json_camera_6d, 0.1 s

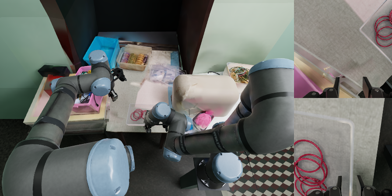R -10 165 955, -25 36 90, -2 93 -38, 26. L -206 -4 906, 1 55 83, 63 65 -44, 40. Camera 921, -1 -55 -84
{"right": {"position": [-0.010, 0.165, 0.955], "rotation": [0.968, 0.113, 0.223, -0.020, 0.925, -0.379], "gripper": 0.026}, "left": {"position": [-0.206, -0.004, 0.906], "rotation": [0.780, -0.527, 0.339, 0.626, 0.647, -0.435], "gripper": 0.040}}

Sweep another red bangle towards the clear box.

{"right": {"position": [0.004, 0.145, 0.908], "rotation": [0.968, 0.114, 0.224, -0.021, 0.925, -0.380], "gripper": 0.039}, "left": {"position": [-0.206, -0.009, 0.901], "rotation": [0.780, -0.527, 0.339, 0.626, 0.647, -0.435], "gripper": 0.081}}
